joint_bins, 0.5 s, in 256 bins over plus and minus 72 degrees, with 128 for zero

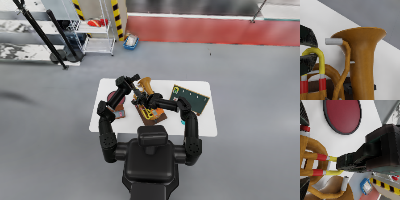R joints -79 -9 101 -76 -92 23 -33, 572 161 119, 61 43 -66, 66 -74 13, 96. L joints -65 25 -57 -63 -3 50 -57, 663 185 124, 33 -25 -91, -86 -47 -19, 14. Camera -147 -10 1415, 47 3 -88, 5 -100 -1

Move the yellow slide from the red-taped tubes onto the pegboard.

128 128 128 128 128 128 128 254 127 127 128 133 128 125 128 6
